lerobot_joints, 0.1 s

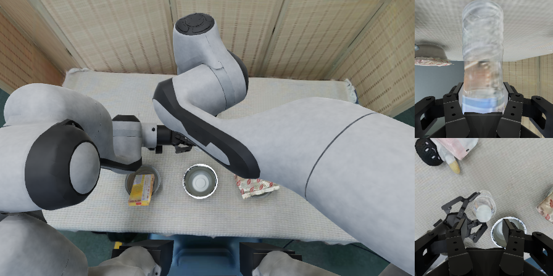R joints -25 2 57 -119 -2 121 20, 467 41 280, 0 1 -100, -53 -85 -1, 50. L joints 6 24 -4 -137 -89 107 -65, 465 49 113, 12 -96 -26, 99 13 0, 52. Camera 143 7 875, 38 1 -92, 3 -100 1
{"right_j1.pos": -24.7, "right_j2.pos": 2.0, "right_j3.pos": 56.7, "right_j4.pos": -119.3, "right_j5.pos": -1.5, "right_j6.pos": 120.6, "right_j7.pos": 20.2, "right_grip.pos": 59, "left_j1.pos": 5.5, "left_j2.pos": 24.3, "left_j3.pos": -3.6, "left_j4.pos": -136.7, "left_j5.pos": -89.1, "left_j6.pos": 107.4, "left_j7.pos": -64.8, "left_grip.pos": 61}

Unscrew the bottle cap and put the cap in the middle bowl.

{"right_j1.pos": -24.7, "right_j2.pos": 2.0, "right_j3.pos": 56.7, "right_j4.pos": -119.3, "right_j5.pos": -1.5, "right_j6.pos": 120.6, "right_j7.pos": 20.2, "right_grip.pos": 59, "left_j1.pos": 5.5, "left_j2.pos": 24.6, "left_j3.pos": -3.6, "left_j4.pos": -136.4, "left_j5.pos": -89.3, "left_j6.pos": 107.4, "left_j7.pos": -64.6, "left_grip.pos": 15}
